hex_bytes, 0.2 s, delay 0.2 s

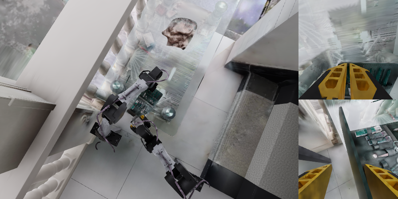R -85 1029 -9, -46 68 57, 77 -1 64, 67. L 4 1026 236, 8 99 11, 80 0 -60, 4. Camera 1043, 0 99 13, 100 0 0

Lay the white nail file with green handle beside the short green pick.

8008008008008008004CA93D82282980C869819FFF
